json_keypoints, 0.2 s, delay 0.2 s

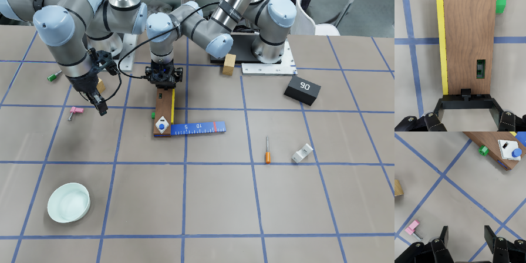R 420 -286 152, 0 0 -100, 76 65 0, 59. L 220 -86 37, -13 0 -99, 0 -100 0, 70. Camera 891 -2 803, -51 5 -86, 1 100 5
{"right": {"points": [419.9, -285.9, 272.3, 389.3, -311.3, 152.4, 449.7, -260.0, 152.3]}, "left": {"points": [236.2, -85.5, 155.6, 220.5, -130.8, 36.7, 220.5, -40.4, 36.6]}}

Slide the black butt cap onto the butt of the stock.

{"right": {"points": [420.2, -285.9, 272.3, 389.5, -311.4, 152.4, 450.0, -260.0, 152.2]}, "left": {"points": [234.4, -85.4, 149.5, 218.5, -110.6, 30.6, 218.6, -60.3, 30.5]}}
